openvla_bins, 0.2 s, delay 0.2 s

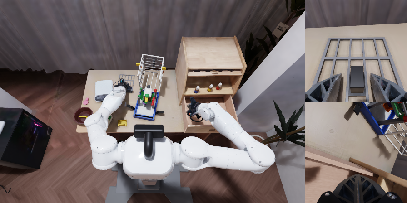R 253 32 1205, -29 -5 96, -40 -90 -16, 0. L -236 -149 1504, 5 -40 92, 100 7 -2, 40. Camera 1274, 1 -48 -88

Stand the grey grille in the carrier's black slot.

128 128 128 128 128 128 0 128 129 128 128 128 128 117
